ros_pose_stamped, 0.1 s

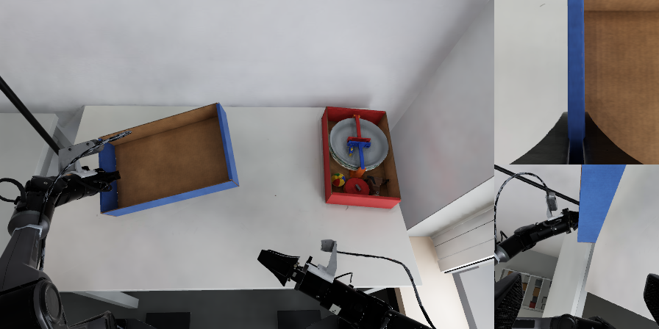R 139 -64 205, 48 87 -10, 23 -23 -95, 93. L 351 334 121, 58 -17 -80, 14 -94 30, 9. Camera -3 1 850, 48 -3 -87, 1 -100 3
right_pose: {position: {x: 0.1393, y: -0.0637, z: 0.2053}, orientation: {x: -0.737, y: 0.070, z: -0.270, w: 0.616}}
right_gripper: {position: 0.0930}
left_pose: {position: {x: 0.3507, y: 0.3338, z: 0.1208}, orientation: {x: 0.941, y: 0.113, z: 0.292, w: 0.125}}
left_gripper: {position: 0.0086}

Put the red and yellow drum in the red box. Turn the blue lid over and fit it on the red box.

right_pose: {position: {x: 0.1411, y: -0.0558, z: 0.2156}, orientation: {x: -0.722, y: 0.062, z: -0.276, w: 0.631}}
right_gripper: {position: 0.0935}
left_gripper: {position: 0.0000}
